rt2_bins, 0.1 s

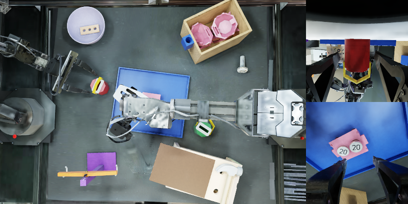R 57 47 88, 13 -6 -99, 56 83 2, 42. L 121 239 33, -38 -87 -31, 92 -40 -1, 60. Camera 0 -8 853, 7 3 -100, 1 -100 -3

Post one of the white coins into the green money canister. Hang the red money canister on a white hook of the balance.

0 128 128 127 127 129 128 73 128 128 128 128 128 128 0
